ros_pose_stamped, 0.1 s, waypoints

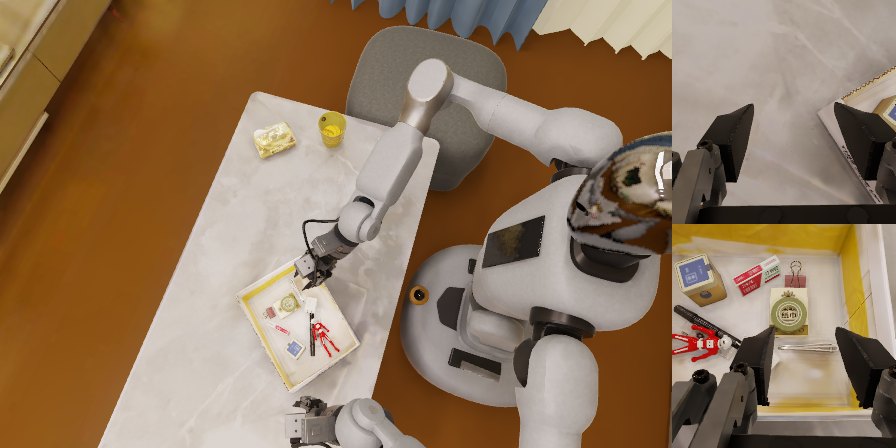R 512 133 161, 39 47 -79, 75 -66 -1, 43. L 410 462 223, 47 18 -87, 34 -94 -1, 58. Camera 361 324 1360, 8 -30 -95, -96 -29 1
right_pose: {position: {x: 0.5115, y: 0.1334, z: 0.1610}, orientation: {x: -0.863, y: -0.390, z: -0.290, w: 0.139}}
right_gripper: {position: 0.0429}
left_pose: {position: {x: 0.4099, y: 0.4616, z: 0.2235}, orientation: {x: -0.952, y: -0.166, z: -0.254, w: 0.049}}
left_gripper: {position: 0.0578}

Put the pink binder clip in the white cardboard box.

right_pose: {position: {x: 0.5088, y: 0.1320, z: 0.1648}, orientation: {x: -0.861, y: -0.392, z: -0.293, w: 0.138}}
right_gripper: {position: 0.0443}
left_pose: {position: {x: 0.4105, y: 0.4618, z: 0.2230}, orientation: {x: -0.952, y: -0.166, z: -0.253, w: 0.050}}
left_gripper: {position: 0.0589}
